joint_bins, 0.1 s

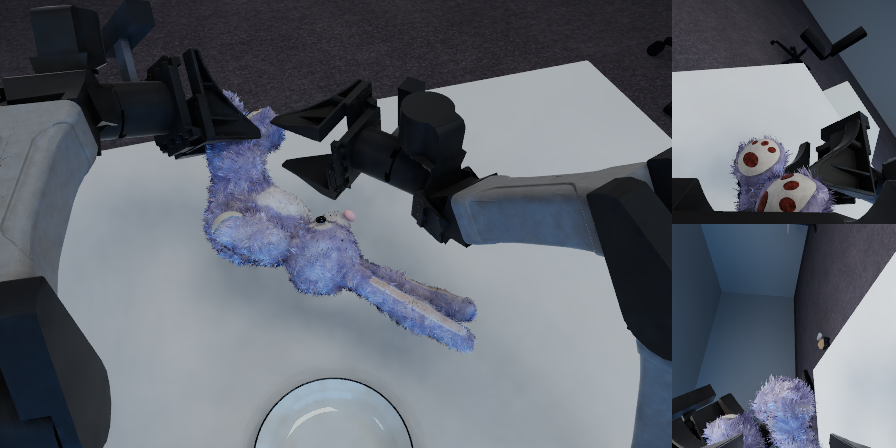R joints 16 113 69 41 -23 83, 500 10 196, 77 64 -6, 1 -10 -99, 74. L joints -5 122 118 -37 54 -10, 494 66 224, 37 -84 -39, -53 -54 66, 44. Camera 4 76 645, 61 -16 -78, -26 -97 0

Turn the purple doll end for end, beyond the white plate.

130 132 136 124 130 125 254 128 128 128 128 128 128 0
